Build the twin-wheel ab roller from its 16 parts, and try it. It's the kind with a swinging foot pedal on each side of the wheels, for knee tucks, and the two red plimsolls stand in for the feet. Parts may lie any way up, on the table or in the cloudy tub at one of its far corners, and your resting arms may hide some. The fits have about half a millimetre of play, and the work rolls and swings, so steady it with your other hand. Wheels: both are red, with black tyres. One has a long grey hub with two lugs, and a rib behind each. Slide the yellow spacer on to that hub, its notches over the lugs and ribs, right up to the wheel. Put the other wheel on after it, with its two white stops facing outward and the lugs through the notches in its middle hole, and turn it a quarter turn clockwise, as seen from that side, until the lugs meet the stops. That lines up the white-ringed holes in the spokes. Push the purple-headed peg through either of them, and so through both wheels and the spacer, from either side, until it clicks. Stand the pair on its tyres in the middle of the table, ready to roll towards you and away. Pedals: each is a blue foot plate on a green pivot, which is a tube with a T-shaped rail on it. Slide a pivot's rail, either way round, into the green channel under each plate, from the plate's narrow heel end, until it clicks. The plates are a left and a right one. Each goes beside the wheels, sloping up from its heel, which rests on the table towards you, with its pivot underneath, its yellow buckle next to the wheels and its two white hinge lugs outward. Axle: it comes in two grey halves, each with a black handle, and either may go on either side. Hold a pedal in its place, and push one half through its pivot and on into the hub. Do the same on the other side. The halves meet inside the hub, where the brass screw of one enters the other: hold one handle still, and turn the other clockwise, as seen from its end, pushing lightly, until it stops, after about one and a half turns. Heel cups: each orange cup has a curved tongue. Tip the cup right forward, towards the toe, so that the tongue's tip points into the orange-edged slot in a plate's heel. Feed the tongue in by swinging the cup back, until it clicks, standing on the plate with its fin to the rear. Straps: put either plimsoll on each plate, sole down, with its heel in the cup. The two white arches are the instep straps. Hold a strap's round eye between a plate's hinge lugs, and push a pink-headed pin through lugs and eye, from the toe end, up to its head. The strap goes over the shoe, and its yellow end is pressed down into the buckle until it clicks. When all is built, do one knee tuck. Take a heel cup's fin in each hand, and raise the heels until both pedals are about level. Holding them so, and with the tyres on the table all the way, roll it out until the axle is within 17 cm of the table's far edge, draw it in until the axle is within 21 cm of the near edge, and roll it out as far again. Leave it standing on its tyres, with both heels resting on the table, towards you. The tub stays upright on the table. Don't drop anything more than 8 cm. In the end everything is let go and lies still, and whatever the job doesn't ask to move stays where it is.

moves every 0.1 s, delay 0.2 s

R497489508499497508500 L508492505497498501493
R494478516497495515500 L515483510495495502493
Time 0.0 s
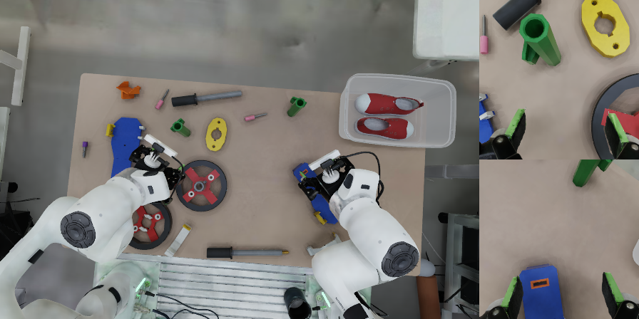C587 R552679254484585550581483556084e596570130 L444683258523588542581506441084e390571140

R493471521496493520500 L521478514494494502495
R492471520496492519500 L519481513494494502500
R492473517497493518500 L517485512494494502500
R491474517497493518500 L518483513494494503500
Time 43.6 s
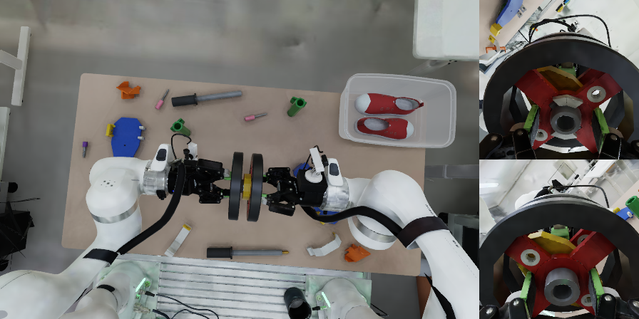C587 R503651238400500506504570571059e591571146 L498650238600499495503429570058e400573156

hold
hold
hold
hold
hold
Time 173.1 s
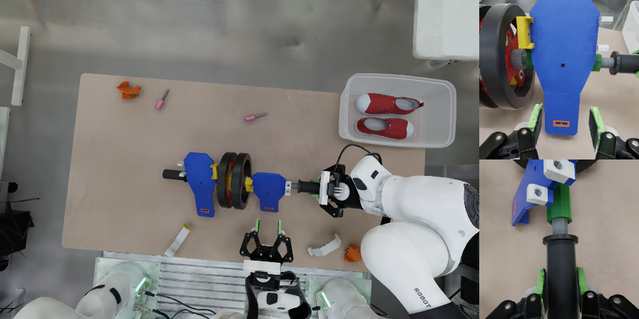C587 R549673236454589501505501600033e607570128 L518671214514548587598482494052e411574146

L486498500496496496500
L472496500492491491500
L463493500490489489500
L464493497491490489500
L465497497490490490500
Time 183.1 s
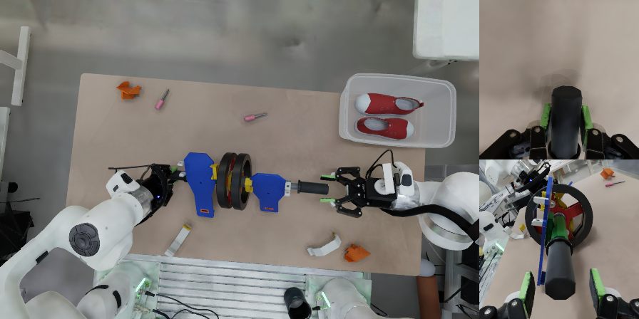C587 R553670236402521506513534593061e602572148 L443697244526588539495460592031e383571144

hold
R499499500497500499500
R499499500494501499500
R499498500497501500460
R499500500500500500460
R500501499500500500460
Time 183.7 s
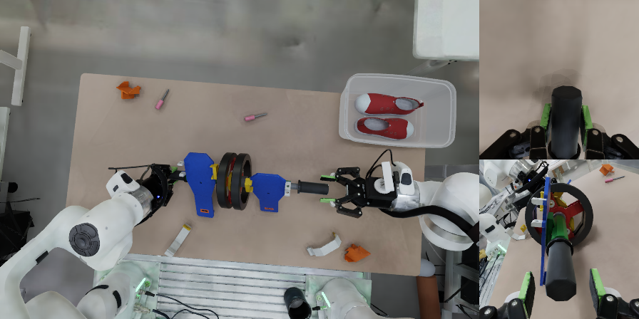C587 R553669236403522506514538591058e602572147 L443697244526588539495460592031e383571144

R500500500500500500460
R500500500500500500462
R500500500500500500469
R500500500500500500469
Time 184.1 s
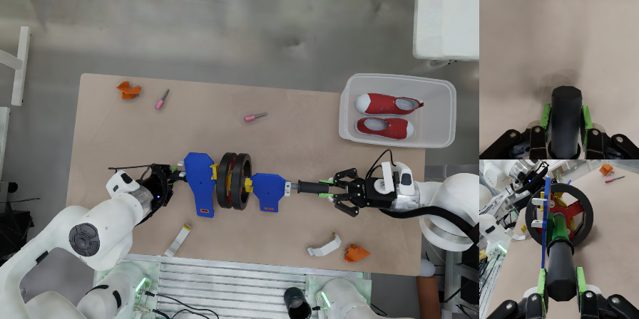C587 R553669236403522506514538591031e603572147 L443697244526588539495460592031e383571144

R500500500500500500469
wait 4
R499498500 L500498500500500502490
R499496500 L499496500
R498495500 L500495499500500503490
R497495500 L500495499
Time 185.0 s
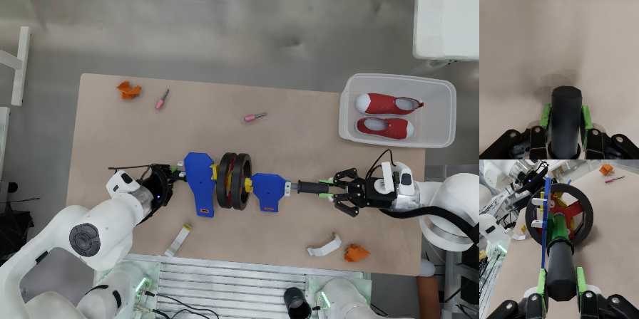C587 R553669236403523506514538591031e603572146 L443696244524589539496460592031e383571143

R495498500 L502495499500500502490
R494499500 L502496499
R495499500 L502496499
R497499500 L502497499
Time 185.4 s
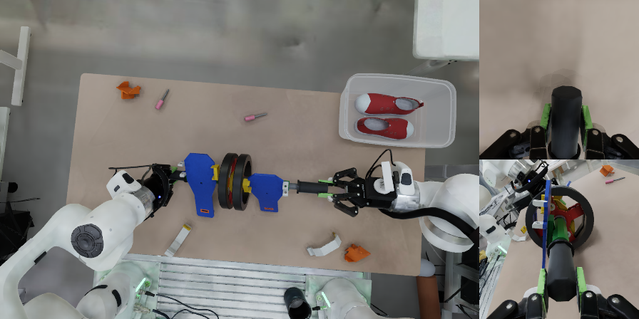C587 R551668236403523506514538591031e604571145 L444695244522589539497460592031e384571142

L502497500
L502497500
L502497500
L502498500
L501498500
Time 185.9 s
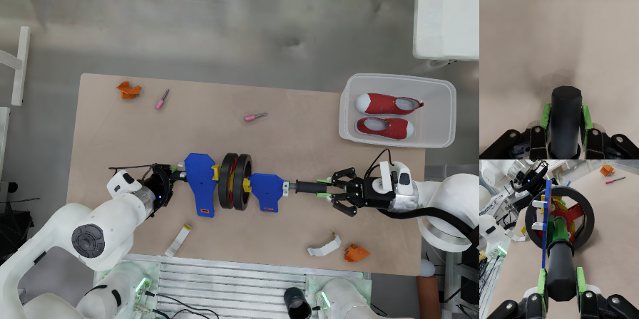C587 R551668236403523506515538591031e603571145 L444695244522589539497461592031e384571141

hold
hold
hold
R500500499479505502490
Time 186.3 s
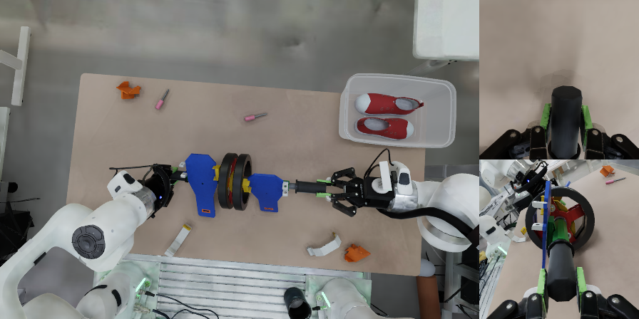C587 R550668236403522506514538591031e603571145 L444695244522589539497460592031e384571141

R500500499459509504490
R498500500455510504490
R498499501454510504490
R497500501454510503490
R497500502454510503490
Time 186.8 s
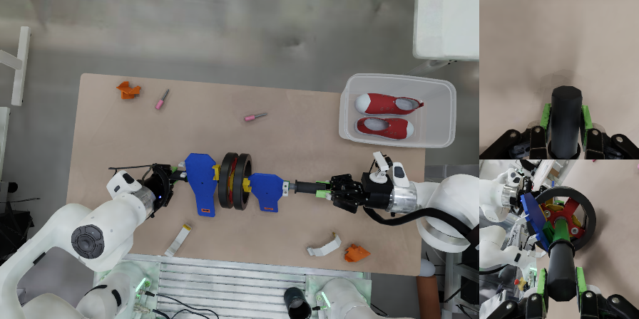C587 R550668236403522506522587544031e603571145 L444695244522589539496460592031e384571141

R497501502454510503490
R498501503454511503490
R498501502454511503490
R497502502455510503490
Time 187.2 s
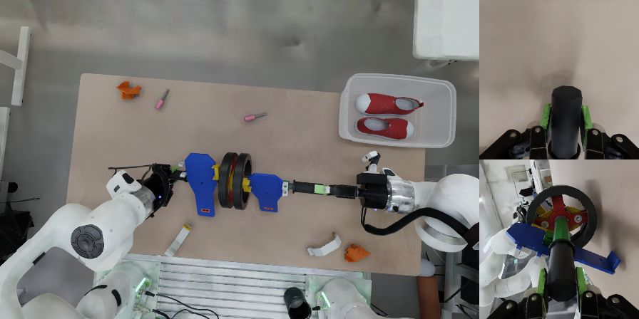C587 R549668236403522506519594471031e603571145 L444695244522589539496460592031e384571141

R497502501455510503490 L502500499
R497502501454510503490 L502500499
R497502501454510503490 L502500499
R498501501454510503490 L502500499
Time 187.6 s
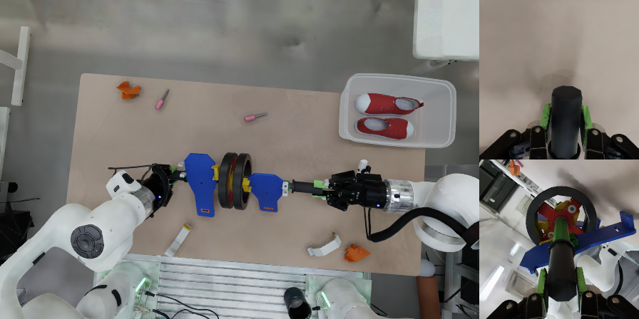C587 R548668236403522506506552415031e603571146 L443695244522589539496460592031e384571141

R498501501454510503490 L502499500
R499501501454510504490 L502499500
R498501501454510504490 L502499500
R498501501454510504490
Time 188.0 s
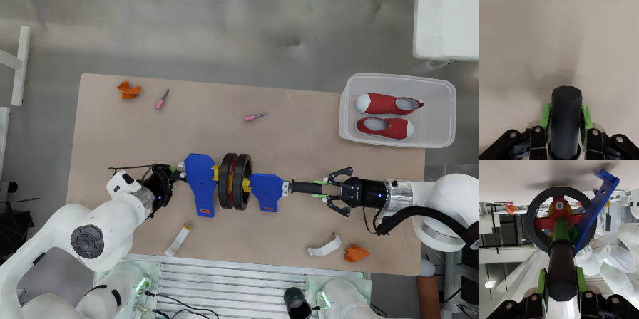C587 R548669236403522506490482402031e602571146 L444695244522589539497460592031e384571141

R498501501454510503490
R498500500454510503490
R498500500454510503490
R498500500454510503490
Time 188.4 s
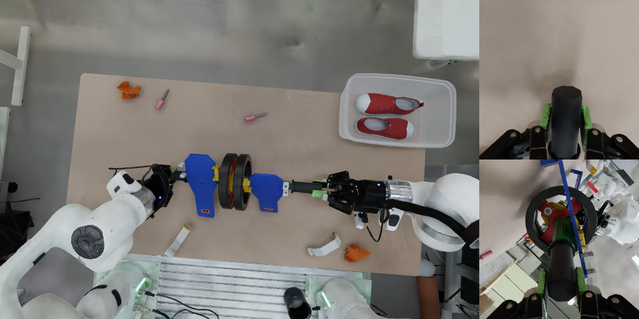C587 R548669237403522507479422442031e602571146 L444695244522589539497460592031e384571141

R498500500454510504490
R499500500455510504490
R500499500455510504490
R499499501454510504490
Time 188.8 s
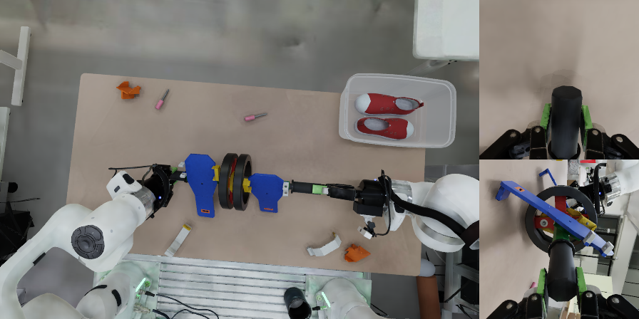C587 R548669236403522507479403511031e602571146 L444695244522589539497460592031e384571141

R499499501475505502490
R499499502495501500490
hold
R499500501
